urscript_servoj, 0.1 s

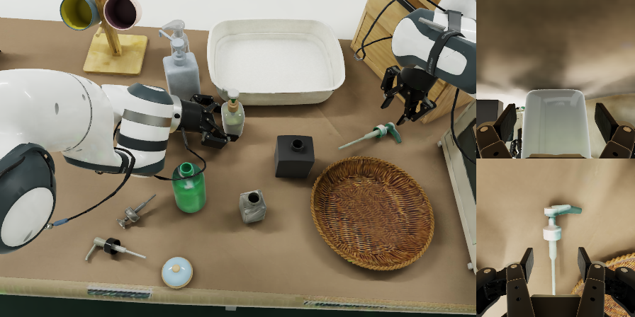R joints -3 17 0 -104 6 115 55, 606 -380 96, -8 9 -99, -86 -51 2, 55. L joints -25 26 -3 -115 -98 141 -48, 600 9 21, 27 -81 -53, 95 31 1, 87. Camera -3 1 851, 52 -1 -86, 4 -100 4
servoj([-0.0471, 0.2914, -0.0028, -1.8201, 0.1080, 2.0120, 0.9608]) # right
rq_move(94) # right
servoj([-0.4337, 0.4489, -0.0437, -1.9990, -1.7175, 2.4614, -0.8329]) # left
rq_move(1) # left

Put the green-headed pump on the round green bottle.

servoj([-0.0564, 0.3382, 0.0011, -1.8798, 0.1251, 2.1340, 0.9192]) # right
rq_move(95) # right
servoj([-0.4246, 0.4244, -0.0403, -2.0216, -1.7069, 2.4518, -0.8386]) # left
